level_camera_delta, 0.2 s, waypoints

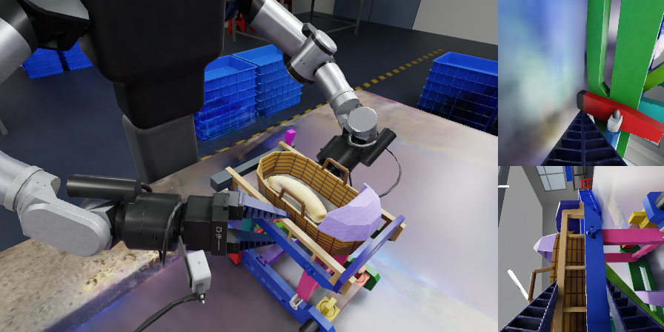R 50 367 321, 99 9 -6, -8 99 9, 60. L 90 534 511, -65 58 -50, -37 -81 -46, 0. Camera 550, 0 60 80, 100 0 0

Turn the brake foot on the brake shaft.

R500500500500500500459 L499498503500501500500
